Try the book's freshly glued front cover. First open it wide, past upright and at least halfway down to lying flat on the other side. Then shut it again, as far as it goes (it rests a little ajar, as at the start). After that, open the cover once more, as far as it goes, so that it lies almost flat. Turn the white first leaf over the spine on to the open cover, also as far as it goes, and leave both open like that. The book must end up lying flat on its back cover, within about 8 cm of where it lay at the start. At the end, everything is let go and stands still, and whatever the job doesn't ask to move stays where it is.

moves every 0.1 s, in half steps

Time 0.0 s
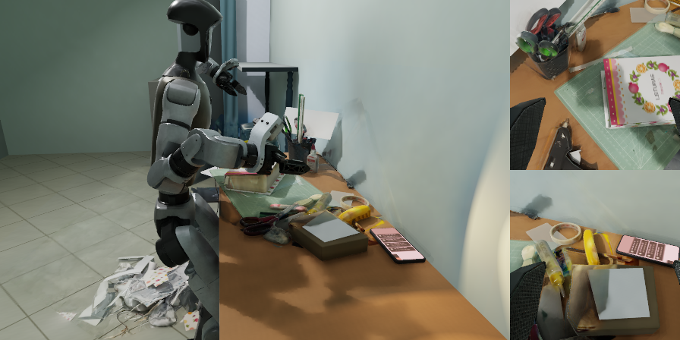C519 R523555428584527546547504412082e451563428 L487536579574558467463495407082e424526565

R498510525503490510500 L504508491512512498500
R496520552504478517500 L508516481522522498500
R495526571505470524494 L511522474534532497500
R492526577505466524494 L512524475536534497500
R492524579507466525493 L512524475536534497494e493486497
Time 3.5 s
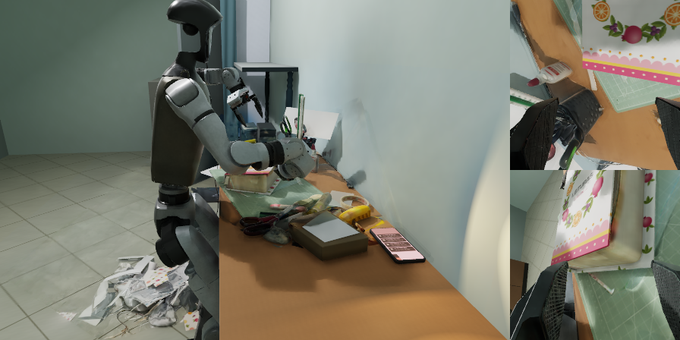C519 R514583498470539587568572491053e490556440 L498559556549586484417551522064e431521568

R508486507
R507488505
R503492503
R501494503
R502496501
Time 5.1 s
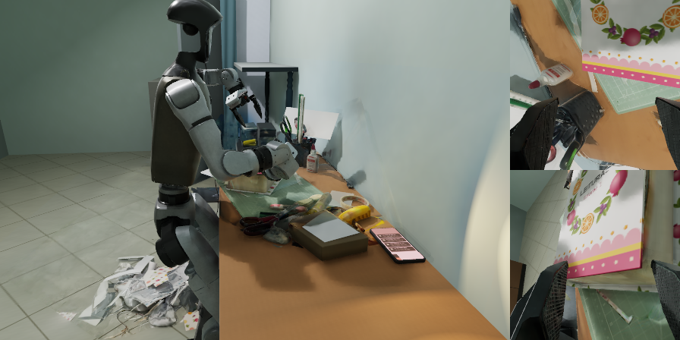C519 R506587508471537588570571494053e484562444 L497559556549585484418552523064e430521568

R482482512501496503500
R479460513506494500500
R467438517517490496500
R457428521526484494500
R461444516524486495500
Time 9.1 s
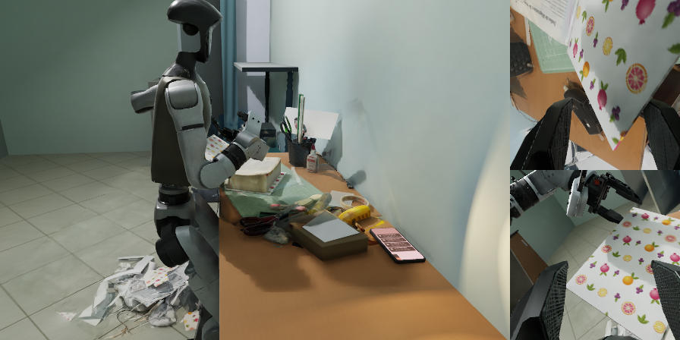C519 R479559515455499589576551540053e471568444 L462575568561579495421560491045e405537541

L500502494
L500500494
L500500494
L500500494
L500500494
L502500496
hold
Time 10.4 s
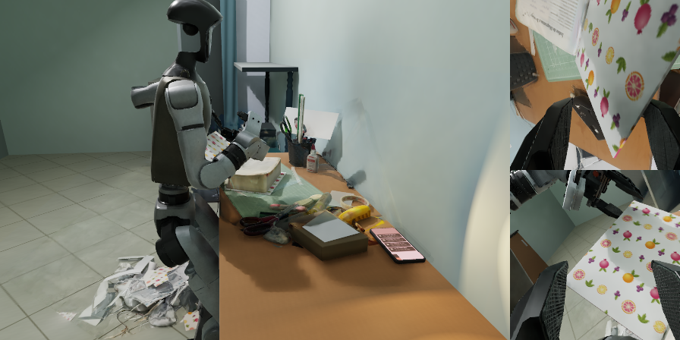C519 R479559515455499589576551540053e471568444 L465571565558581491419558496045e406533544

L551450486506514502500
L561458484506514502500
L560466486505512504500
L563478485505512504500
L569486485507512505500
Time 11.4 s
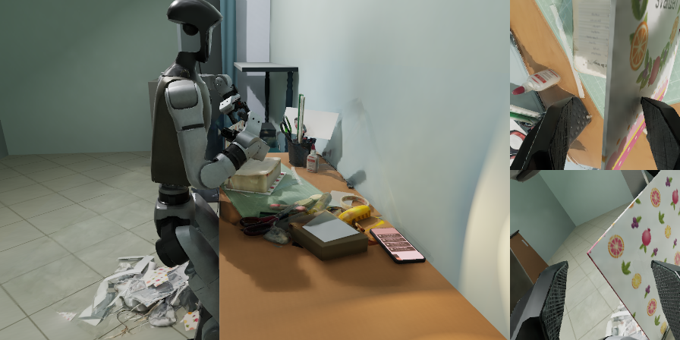C519 R479559515454499589576551540053e471568444 L492564555549585482418552522044e424524565

R537512494483504504500 L567490495504500502509
R552522489475508507500 L572492493503498499516
R559530487472510510500 L567498495502494496511
R564544485468514511500 L522492509502492496506
R568554487465514512500 L485478520502494496500
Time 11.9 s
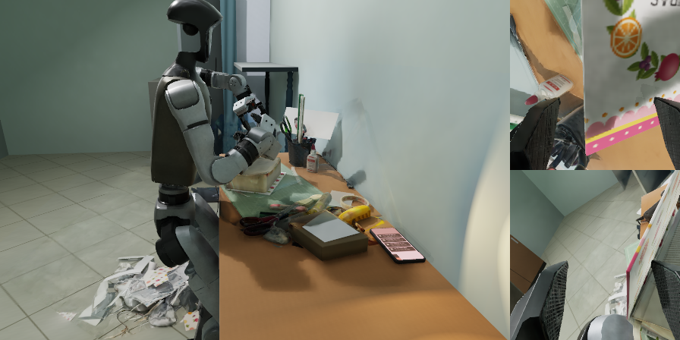C519 R490565514459513590575560526053e479565444 L502564553546587483416549523062e437519570

R552544489472512510500 L474474522502496494500
R548552489472514510500 L480472511505502493500
R545560490470514509500 L482472512504500495500
R541554491474512506500 L487476512
R535550488476512505500 L496482509
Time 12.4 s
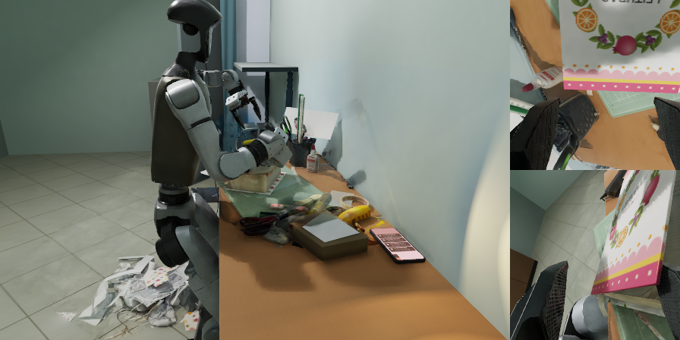C519 R499575512464526590572569509053e483563445 L497561555547586483416550522062e430522568

R529546486478512506500 L503488508
R529544486479512504500 L506492507
R527536487483510504500 L506492507
R522526489486508503500 L506492507
R518522492491504501500 L505492509
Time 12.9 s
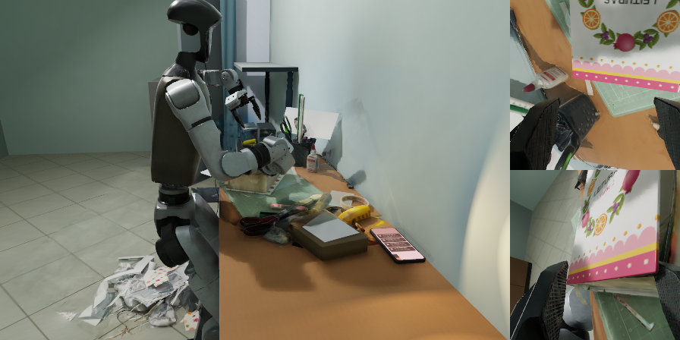C519 R502583510468536588569572495053e484563445 L496560555547586483417550522062e430522568

R513518495 L506494507
R510516496 L504496506
R510512496 L502498505
R510512496
R510512496
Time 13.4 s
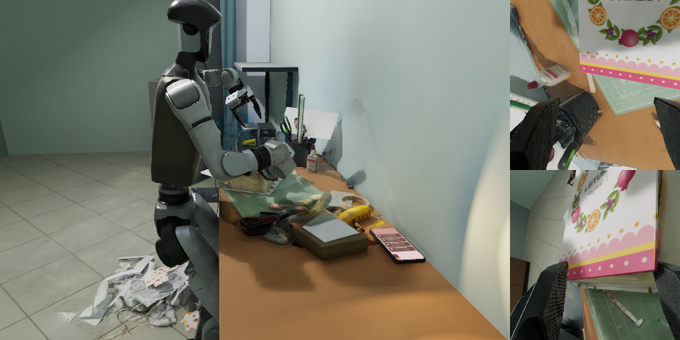C519 R503587509469537587569572494053e484563445 L497559555549586484417551523062e430522568

R509510495
R509508495
R509506495
R509506495
R509506495
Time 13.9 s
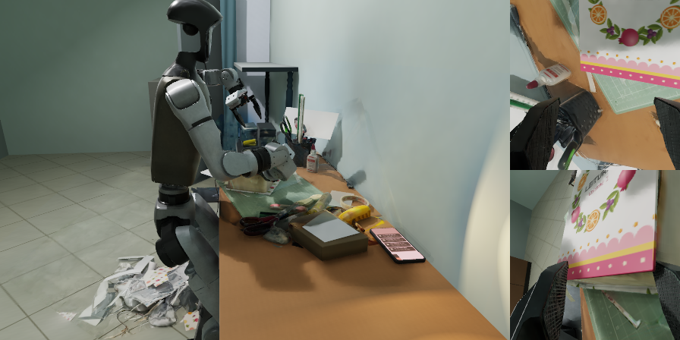C519 R503588509468536588569573496053e484563445 L497559556549586484417551523062e430522568

R508504497
R508504497
R508504497
R506504496
R506504496
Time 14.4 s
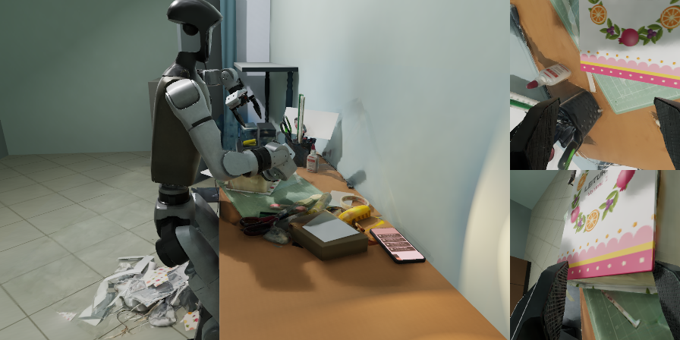C519 R504588509468536588569572495052e484562445 L497559556549586484417551523062e430522568

R506504496
R504504495
R502502496
hold
R496492505
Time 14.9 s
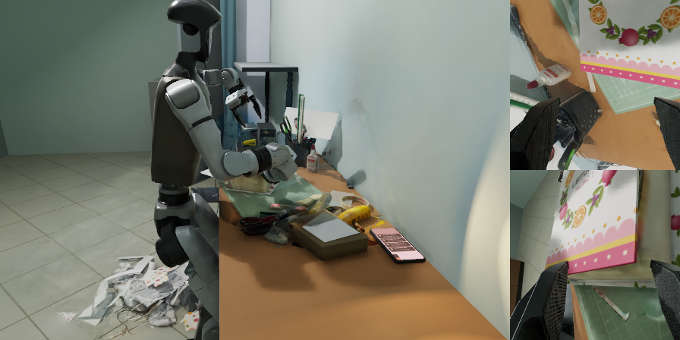C519 R505590508470540587570571491052e484562445 L497559556549586484417551523062e430522568

R496492505
R496494505
R498494504
R498496504
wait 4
R494476504503500499500
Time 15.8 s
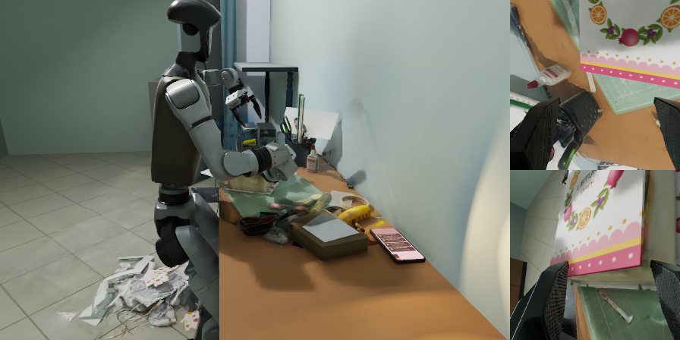C519 R505588509470538587569572493052e484562445 L497559556549586484417551523062e430522568

R491454507505498498500
R476434512515492495500
R465428516523486492500
R471440514523488492500
R464442509525488491500
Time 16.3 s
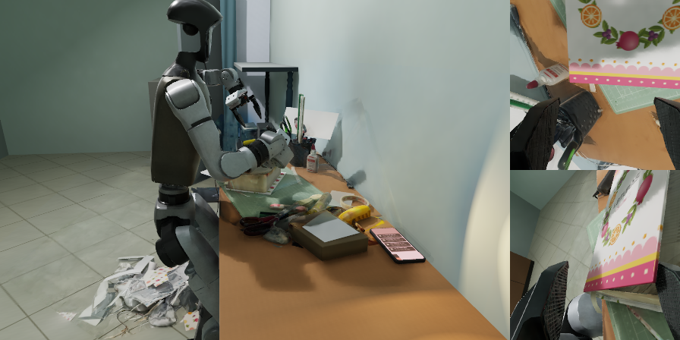C519 R500576512465528590573569507052e483563444 L497559556549586484417551523062e430522568

R456438506530488491500
R461446506525488491500
R456448508526488489500
R446450510530488491500
R451458508527490492500
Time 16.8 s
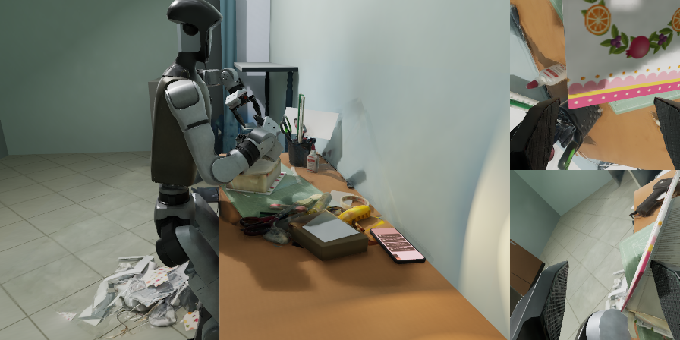C519 R491566513460514591575562524052e479565444 L497559556549586484417551523062e430522568

R444464510528490490500
R435470512531490489500
R438476514527490492500
R467488508514494493500 L493520501500500500491
R488498504 L487538505500500500491
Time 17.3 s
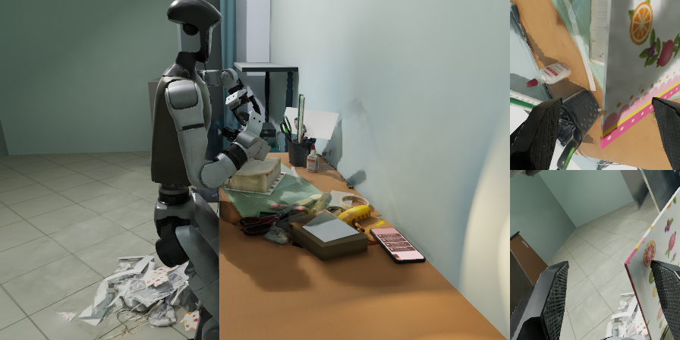C519 R480559515455498589576551540052e471568444 L497560556549586484417552522059e429523568

R495504502 L468534509498496499484
R496506500 L458518509496494498489
R497506501 L440500514495488496494
R497506501 L429494516497486497500
R497504501 L441494513496490498500
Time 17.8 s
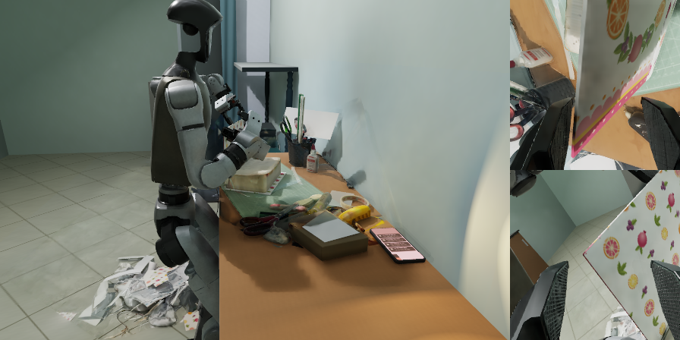C519 R480559515454498589576551540052e472568444 L485563561553584488417555511045e417527560

R523518490490504504500 L444500510497492497500
R549532481480508507500 L439506512495490496500
R552532478480510507500 L441508513494488498500
R557534476477510508500 L443518513496490498500
R563538474475512509500 L440528514494490498500
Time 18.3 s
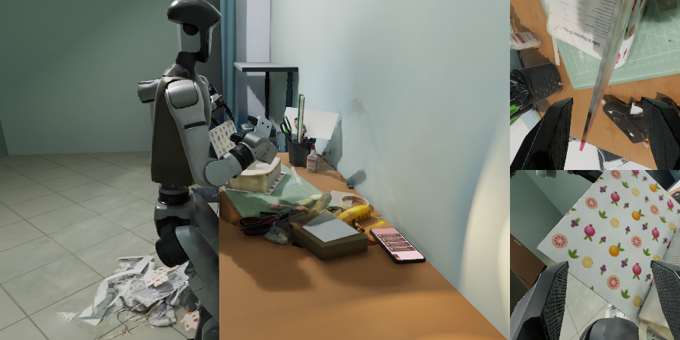C519 R488565512458508591576558530052e475566442 L473565564558581491419558501045e409531550

R557534476477510508500 L445528512494490498500
R557534476477512508500 L452542506494492498500
R565536473477512510500 L456554506494488498500
R560532475477510508500 L464552505494490498500
R561534473477510508500 L466558503494490500500
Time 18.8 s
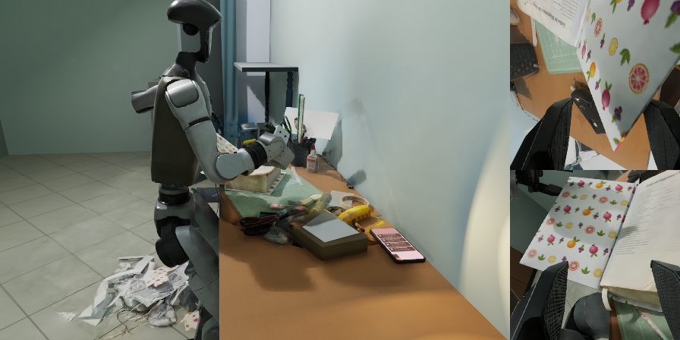C519 R499572507463520591574565515052e482563441 L464573568561579495421561491045e406537542

R563536472475512509500 L471566503493488497500
R557532476477512508500 L474560500494488500500
R560534475477512508500 L480554496496494500500
R561534473477510508500 L487544495
R559532472478510506500 L491538496497500501500
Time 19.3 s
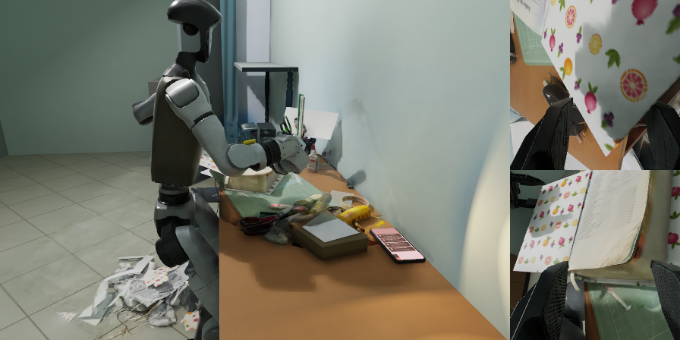C519 R511580502468534588570571498052e489557441 L459586569563577498424562483045e408546538

R536518480488508504500 L479516498497502501505
R520506489496506500500 L467500502497502501505
R513496495 L471494501
R510496496 L480482502500504500507
R510494497 L487476499501504498507
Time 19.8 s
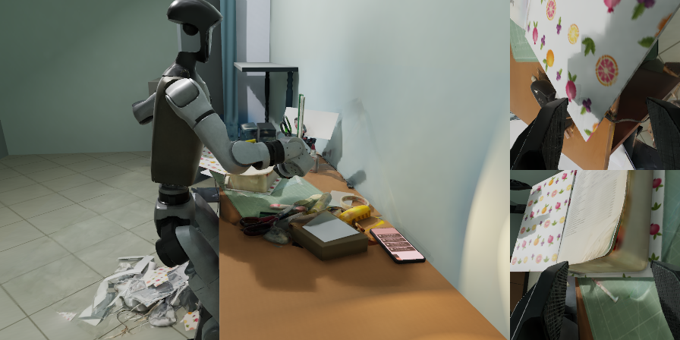C519 R514582501469537587569572494052e491556442 L455586570562578497423561482053e407545538

R510494497 L487472499
R510494497e507488492 L490476498
R507496499e507488492 L492478499
R501496503 L494480500
R496498505 L494482500
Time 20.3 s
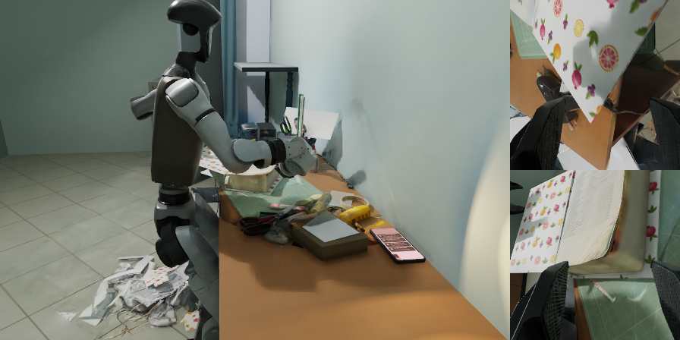C519 R515582500470537588569572493052e491555441 L453583571563578497423562483055e406542538

L494482500
L494482500
L494486498
L497490497
L499492497
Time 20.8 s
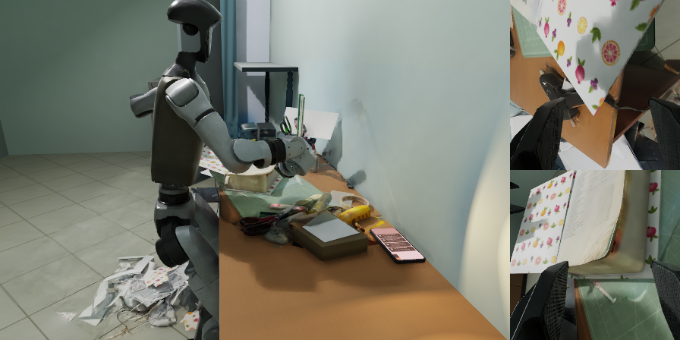C519 R515582500470537588569572493052e491555441 L452581571563578497423562483055e405540539

L499494497
L499494497
L497494497
L499496497
L502498496
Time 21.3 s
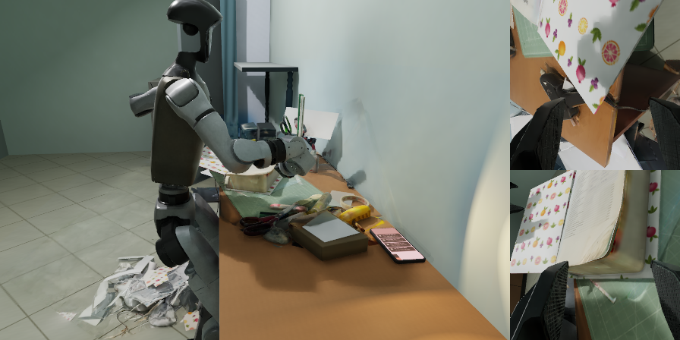C519 R515582500470537588569572493052e491555441 L451580571563578497423562483055e405539539

hold
hold
hold
hold
R482522508 L510476496501506503500
R461542516 L520452493502510505500
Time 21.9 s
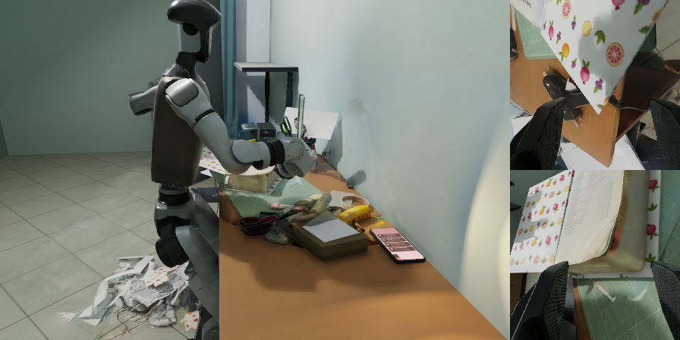C519 R513584501470537588569572493052e490556441 L452578570562578496422561485055e405537539

R447554524 L533438488502514505500
R446554527 L542436487504512502500
R461542532 L549438486504512500500
R475530535 L551440486506512502500
R486508529 L556448484506512502500
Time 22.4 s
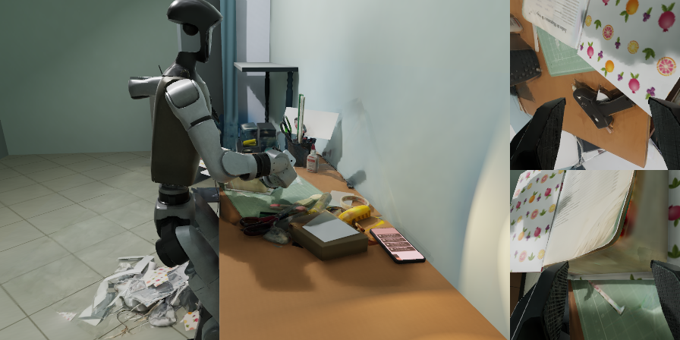C519 R504592507470537588570572494052e484562443 L461565567558581491418558496055e405525544

R490496520 L561454484506512502500
R489482515 L565464483504512500505
R489470517 L568472482506512502505
R481452520506496502500 L570482483506510502505
R472440525511492500500 L571488484506510502500
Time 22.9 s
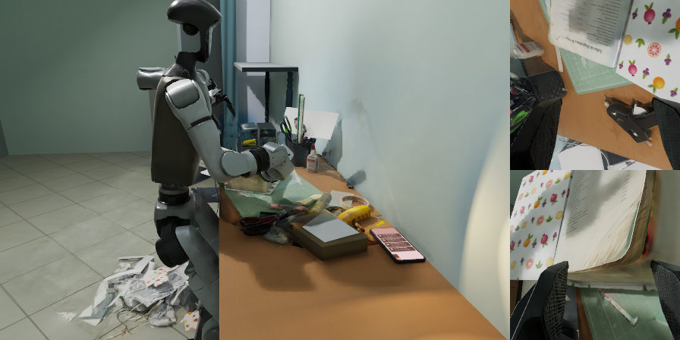C519 R502587510470538588570571493052e483562443 L475559561554583487417555508060e410519552

R467432523519488495500 L571496486506510502500
R464424520530484491500 L572500488506510500500
R471446512524488495500 L547500496505504498500
R466448510526488494500 L546504497505504498500
R458442509531486493500 L553512498506506500500
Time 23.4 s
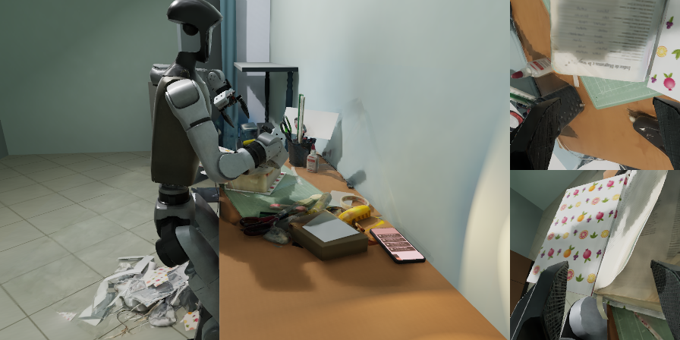C519 R496575513464524590574567511052e482563443 L488560557550585483417553517061e420517561

R465450507526488494500 L546512499506506500500
R458452509527488492500 L546514504507504499500
R445454512532488491500 L552518504507504499500
R451462510526490494500 L546514504507504499500
R443466513529488492500 L525504512505498498500
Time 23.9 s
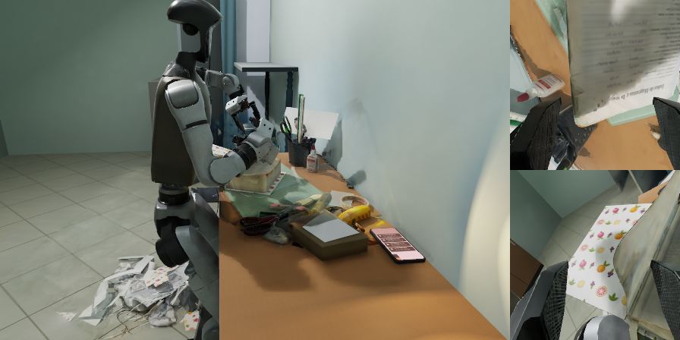C519 R487566515459509591576558528052e476566442 L497565554546587481416550524061e431515567

R432470518533486492500 L511494515504496495500
R445478514526490494500 L503512514504498495493
R470488509513494495500 L496530516505498493493
R488496504505496498500 L479526520502492494485
R492500503 L468510519500490494488
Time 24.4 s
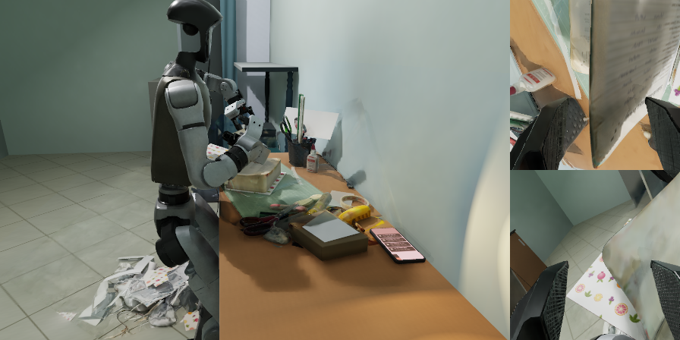C519 R480562517455499589577551539052e472568443 L494569557548586484416551519048e429516566

R495500502 L452494523499486491493
R495502502 L437490526497484490500
R495502502 L440488525499484491500
R503502486499500502530 L441498523499486491500
R513502473500500500530 L438508524499484491500
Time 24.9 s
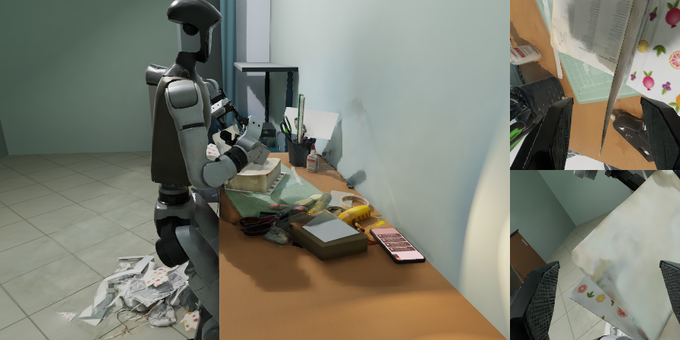C519 R480562516454499589576551540072e472568442 L481568562555583488417556506044e415518557

R517500468500500500517 L438514524499486493500
R523496460499510497500 L443534522498486495500
R529494451497518497500 L446550521496484494500
R529492451496520494500 L451552519495484496500
R526488457496518494500 L461552512496486498500
